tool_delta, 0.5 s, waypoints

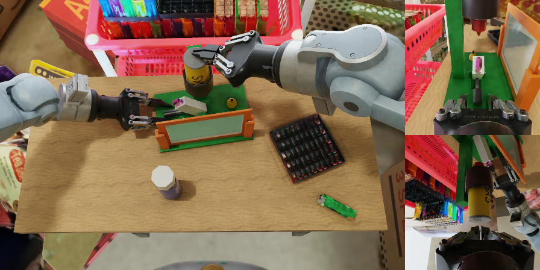R -35 580 359, -76 49 43, -50 0 -87, 4. L -112 823 351, 84 53 12, 14 0 -99, 35. Camera 1364, -4 94 34, 100 4 0

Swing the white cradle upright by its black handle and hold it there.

R503499502500500501499 L500499502500500500501
